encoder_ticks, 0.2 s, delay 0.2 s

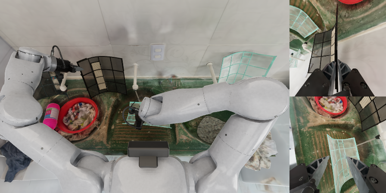R joints -130 70 147 -130 132 35 -18, 280 57 178, 26 29 -92, 95 -26 18, 45. L joints 135 43 -101 -52 77 -23 68, 549 391 271, 43 -53 -73, 58 78 -22, 3. Camera 4 2 889, 49 3 -87, 1 -100 -2
575,2845,3715,568,3554,2447,1846,45,3587,2542,903,1461,2926,1782,2826,3

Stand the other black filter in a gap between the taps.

541,2969,3746,555,3511,2398,1782,46,3718,2588,862,1587,2892,1794,2860,0
